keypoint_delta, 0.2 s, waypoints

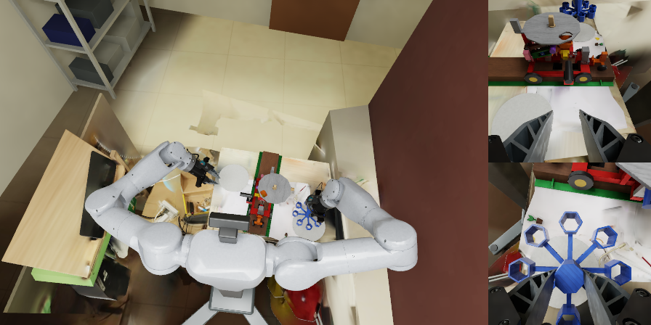R 319 1218 410, -26 97 0, 5 2 100, 27. L -100 1164 537, 70 70 -13, -19 0 -98, 28. Camera 1355, 2 88 48, 100 -2 0

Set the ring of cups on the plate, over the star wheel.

R481449515501502533500500479 L500500500499500495501500504
